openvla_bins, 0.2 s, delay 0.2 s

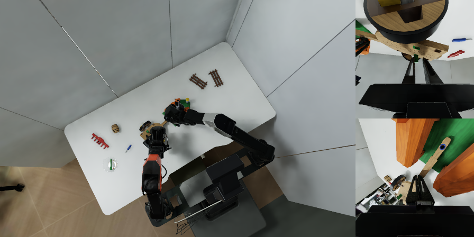R -66 7 1447, -53 6 85, 77 45 45, 0. L -164 90 1384, -40 -28 87, -72 69 -10, 19. Camera 1462, 0 -22 -98

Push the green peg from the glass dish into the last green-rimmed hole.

128 128 128 128 128 128 0 118 136 126 130 138 101 48
